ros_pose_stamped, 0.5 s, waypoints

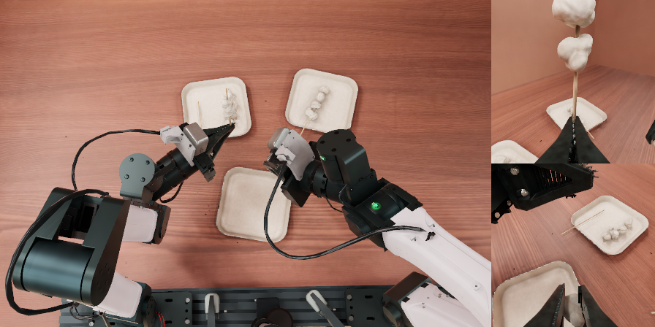R 259 -11 154, 45 69 -57, 83 -56 -2, 13. L 318 68 183, 58 -81 5, -81 -58 2, 1. Camera 19 28 894, 31 1 -95, -2 -100 -2
right_pose: {position: {x: 0.2592, y: -0.0112, z: 0.1544}, orientation: {x: -0.784, y: -0.411, z: -0.406, w: 0.228}}
right_gripper: {position: 0.0130}
left_pose: {position: {x: 0.3183, y: 0.0681, z: 0.1828}, orientation: {x: 0.615, y: -0.309, z: 0.642, w: 0.338}}
left_gripper: {position: 0.0012}

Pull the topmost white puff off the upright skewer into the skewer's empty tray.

right_pose: {position: {x: 0.2480, y: -0.0275, z: 0.0688}, orientation: {x: -0.809, y: -0.424, z: -0.357, w: 0.194}}
right_gripper: {position: 0.0112}
left_gripper: {position: 0.0000}
